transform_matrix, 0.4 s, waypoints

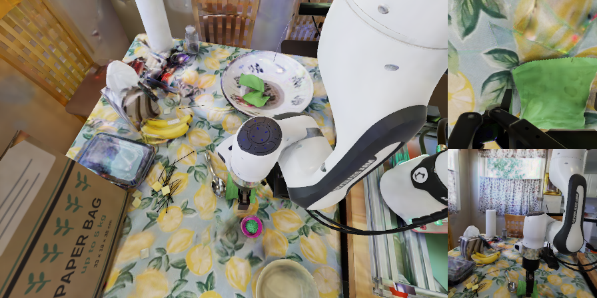R 419 38 12, 0 -4 -100, -11 99 -4, 88. Camera 441 230 638, 9 -44 -89, -98 -20 1
matrix: -0.994 -0.112 0.005 0.419 -0.112 0.993 -0.043 0.038 0.000 -0.043 -0.999 0.012; gripper: 0.088

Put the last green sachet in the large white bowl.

matrix: -0.994 -0.105 0.004 0.422 -0.105 0.994 -0.038 0.038 0.000 -0.038 -0.999 0.002
